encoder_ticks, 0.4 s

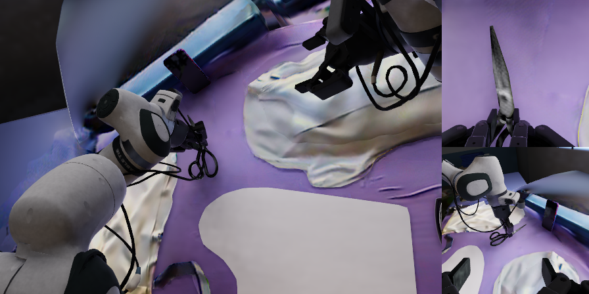R joints -49 27 55 -113 54 125 -109, 623 -95 312, 10 89 -44, 97 -18 -13, 89. L joints -36 41 35 -111 -41 143 6, 627 278 44, 7 -3 -100, 31 -95 5, 25. Camera 262 -246 893, 34 45 -83, 1 -88 -47
1492,2354,2674,765,2663,3474,811,89,1637,2510,2446,786,1581,3673,2119,25

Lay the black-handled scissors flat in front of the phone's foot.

1492,2354,2674,765,2663,3474,811,89,1598,2545,2490,811,1504,3697,1750,0
